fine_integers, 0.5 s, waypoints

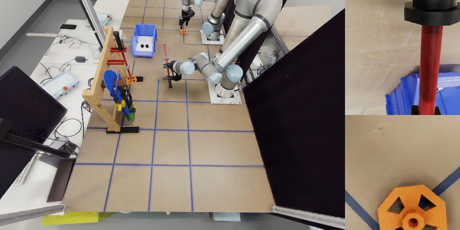R 315 -444 62, 0 0 -100, 67 74 0, 87. L 476 257 172, 41 -72 -56, 91 35 21, 13. Camera 453 1085 914, -2 -47 -88, -100 -1 3
31531,-44353,6198,-11287,-29318,19,8692,47556,25747,17217,13429,17469,-4515,1266

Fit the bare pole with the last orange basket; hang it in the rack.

31470,-44416,899,-9897,-29772,122,8746,47563,25745,17228,13430,17479,-4528,0
